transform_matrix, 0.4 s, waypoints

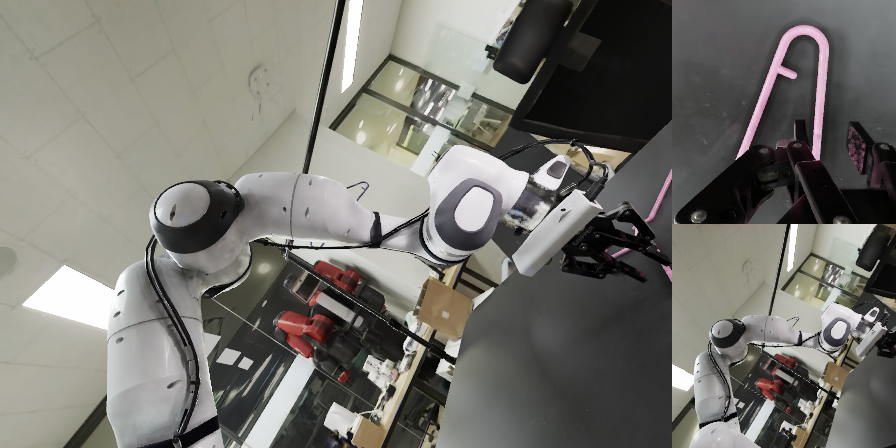R 544 -196 37, 0 0 -100, -12 99 0, 31. Camera 21 -480 378, 68 71 19, 47 -23 -85
matrix: -0.992 -0.125 0.001 0.544 -0.125 0.992 0.004 -0.196 -0.001 0.004 -1.000 0.037; gripper: 0.031

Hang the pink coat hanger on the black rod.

matrix: -0.992 -0.127 0.001 0.550 -0.127 0.992 -0.002 -0.198 -0.001 -0.002 -1.000 0.017
